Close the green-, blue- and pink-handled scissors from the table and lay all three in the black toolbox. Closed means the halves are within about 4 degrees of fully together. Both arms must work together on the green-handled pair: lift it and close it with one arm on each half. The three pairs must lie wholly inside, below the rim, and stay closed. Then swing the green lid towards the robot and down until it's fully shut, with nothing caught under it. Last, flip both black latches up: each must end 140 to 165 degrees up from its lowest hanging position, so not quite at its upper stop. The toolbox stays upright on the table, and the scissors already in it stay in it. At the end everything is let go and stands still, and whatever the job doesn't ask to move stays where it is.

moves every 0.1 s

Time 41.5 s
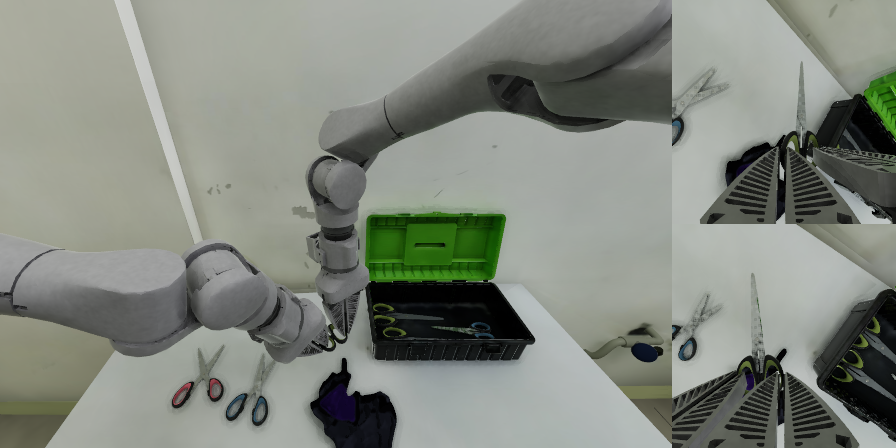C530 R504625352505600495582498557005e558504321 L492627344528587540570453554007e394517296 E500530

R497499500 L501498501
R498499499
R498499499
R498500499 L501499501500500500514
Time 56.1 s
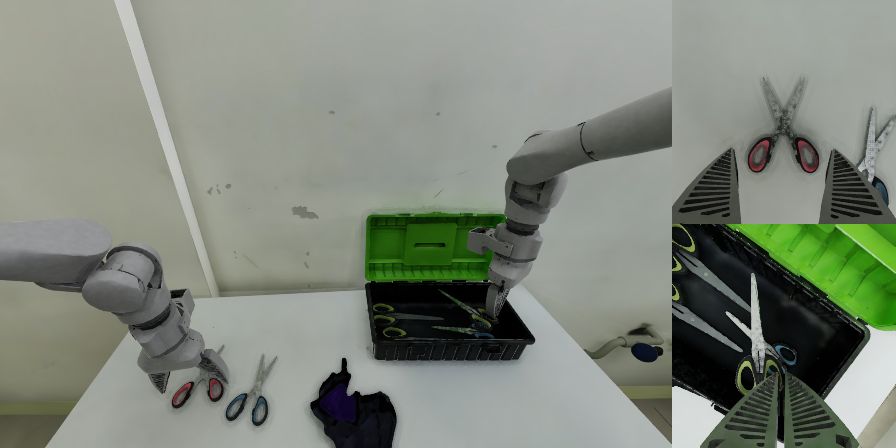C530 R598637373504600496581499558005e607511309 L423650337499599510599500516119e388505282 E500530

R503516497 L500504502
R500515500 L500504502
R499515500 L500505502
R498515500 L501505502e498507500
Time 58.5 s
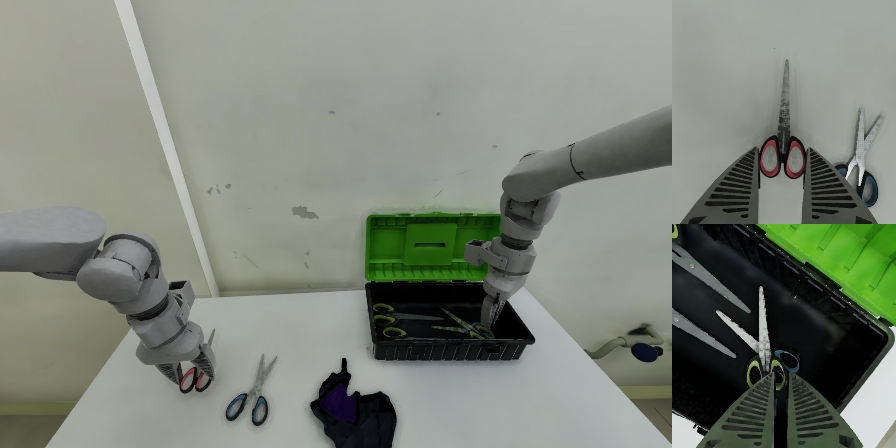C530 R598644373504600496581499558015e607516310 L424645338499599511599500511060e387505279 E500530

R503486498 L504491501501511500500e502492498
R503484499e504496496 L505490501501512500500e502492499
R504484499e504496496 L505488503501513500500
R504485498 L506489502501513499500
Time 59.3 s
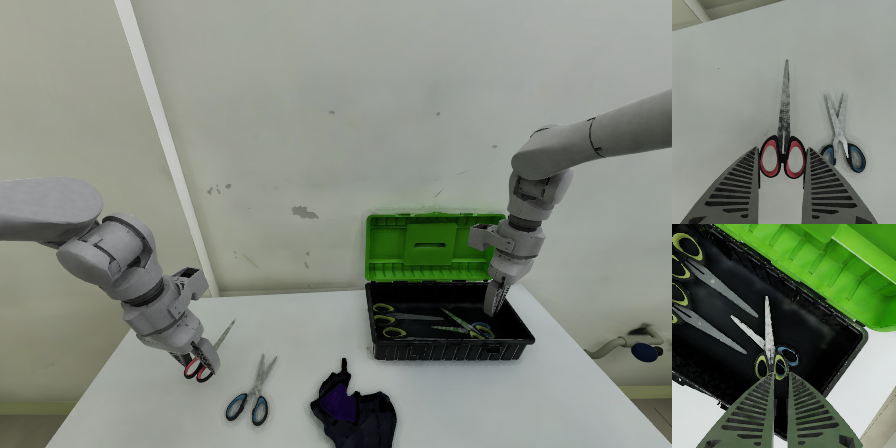C530 R597633373501600497582501557015e609511307 L428637340505599514597499475060e387501277 E500530

R505485501502502502500 L506491500500513499500
R505485501503502503500 L505490501501514500500
R505487501503502503500 L504491502501512500500
R504487502503502503500 L506490502501512500500
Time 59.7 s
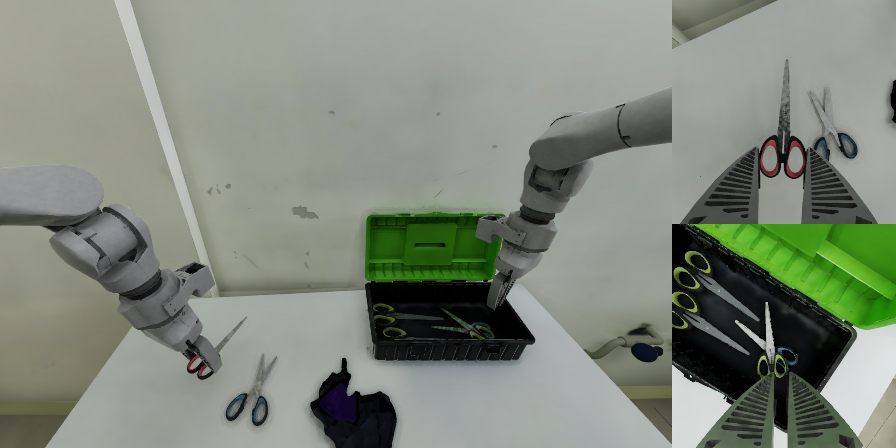C530 R597628374496600501583503555015e613509303 L431634340508599513591498458060e387500276 E500530

R504485503503502503500 L506489503501514500500
R503487503503502503500 L505490502501512500500
R504487503503501503500 L505490502501512500500
R504486503503501503500 L506488503501514500500e504488499
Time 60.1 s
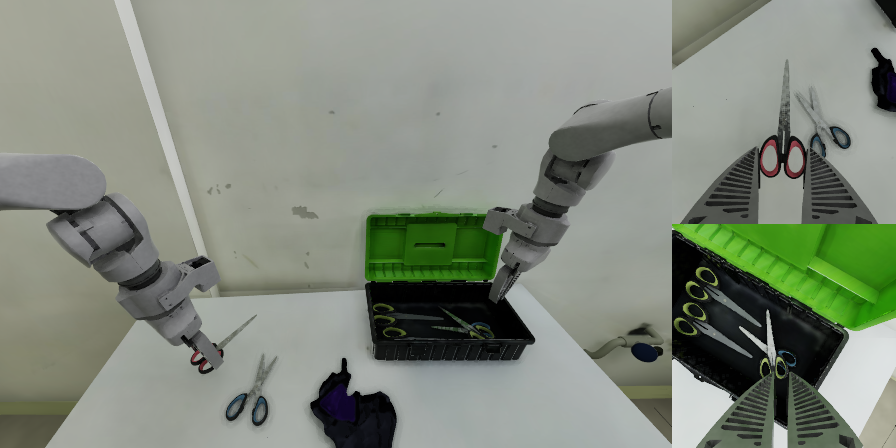C530 R597623375491600504584505553015e616507299 L433630341511599512581498442060e388498276 E500530

R503486503503502503500 L506490502501512500500e505487499
R503486503503502503500 L505489504502512500500
R503486503503502504500 L507488505502514499500
R503487503503501503500 L507489503501512499500
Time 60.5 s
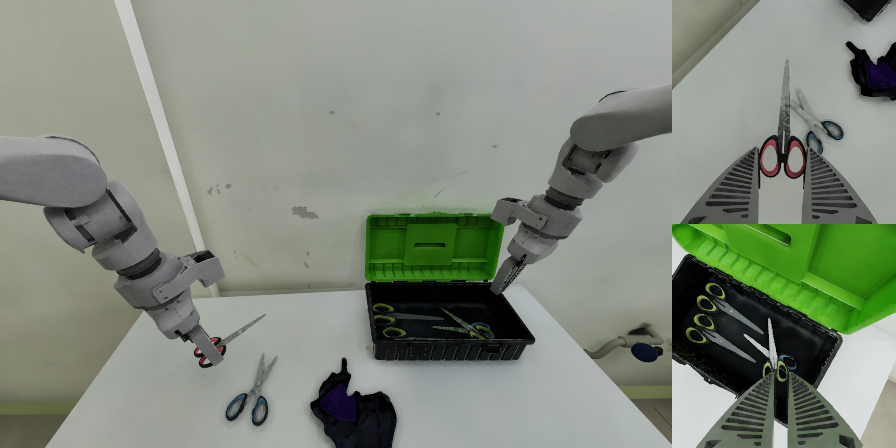C530 R597617376486599508585508551015e619506295 L435626341514598511569499427060e389494276 E500530

R504487503503501503500 L506489503501512499500
R503486503504502503500 L507488504502514499500
R503487503503502503500 L507490504502512499500e503491497
R503493501 L505494504502505500500e503494499
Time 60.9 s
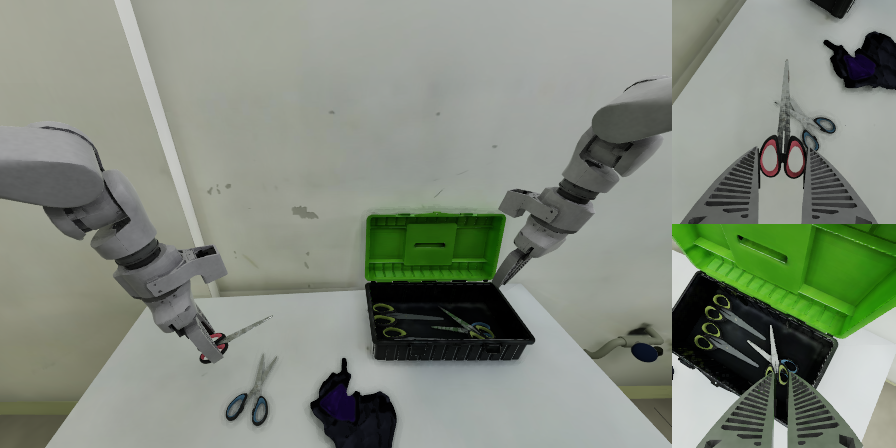C530 R597613377481597512586510550015e621506292 L437622342516598510556499417060e390492275 E500530

R503498500 L502496504
R504500501 L502498502
R504500501 L500499502
R504500501 L500499502
R504500500 L500499502
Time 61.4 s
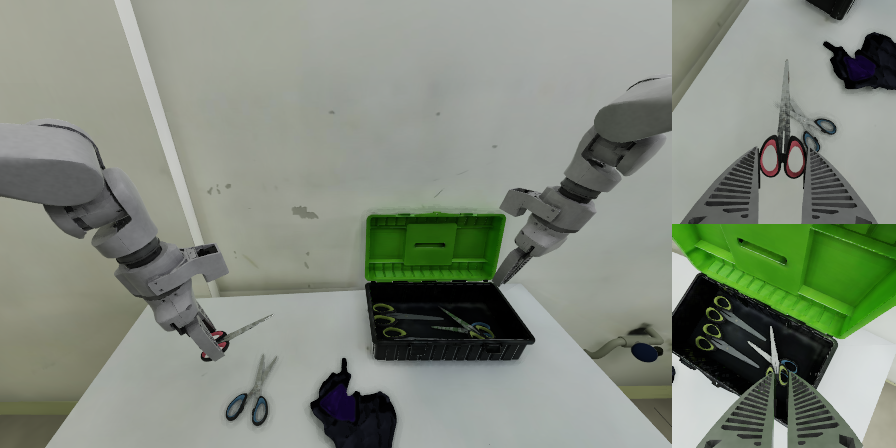C530 R597613377481597513586510550015e622506291 L438622342516598511556500417060e390491275 E500530

R503500500
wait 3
B501496500
B500492500
B499487499
B499482499
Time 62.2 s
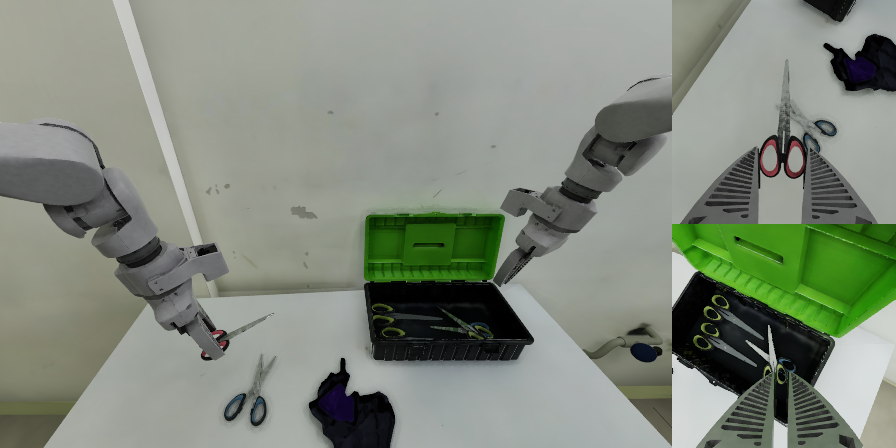C530 R598613377482597513586510550015e622506291 L438622342516598511556500417060e391491275 E500530

B498480499
B497479499
B496479499
B496478499
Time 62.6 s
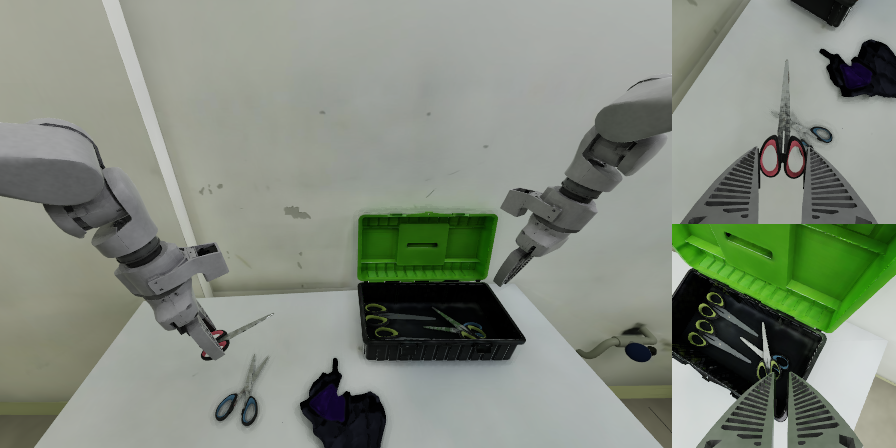C530 R600612372482597513586510550015e623505287 L440621339516598511555500417060e392491271 E500530

B495478499
B495478499
B495478499
B495479499
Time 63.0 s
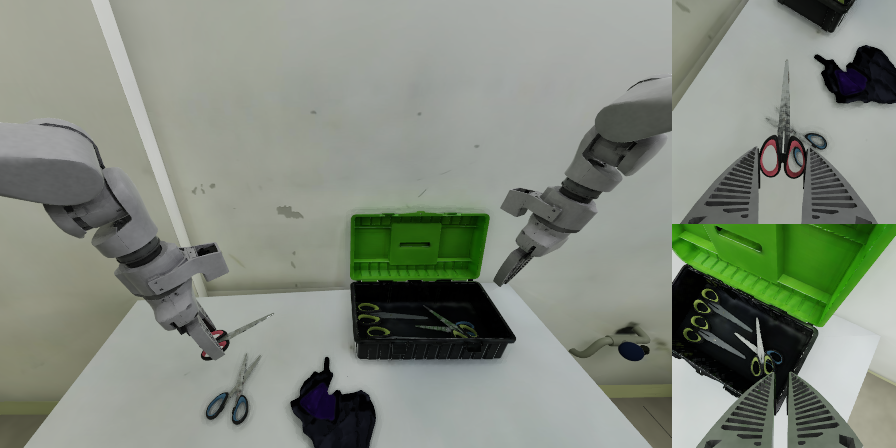C530 R598613374482597513586510549015e621506289 L437622341516598511555500417060e390492273 E500530

B495479499
B495479499
B495479499
B496478499
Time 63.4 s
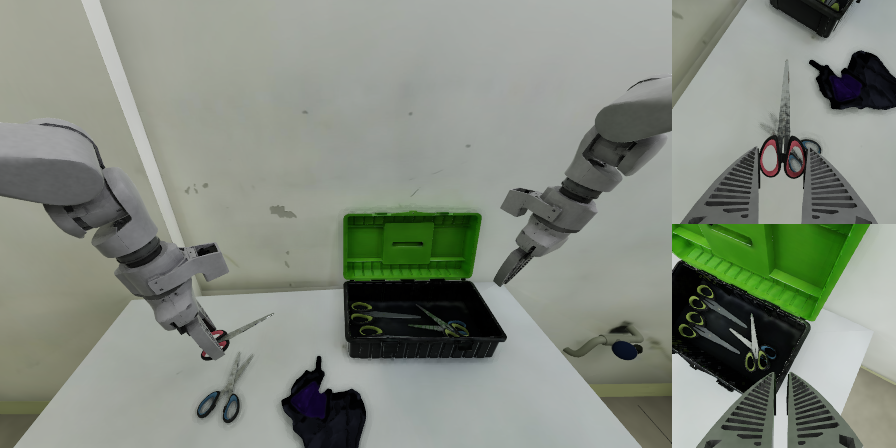C530 R599613373482597513586510549015e622506287 L438622340516598511555500417060e390491273 E500530

B496478499
B496478498
B495478498
B495478499
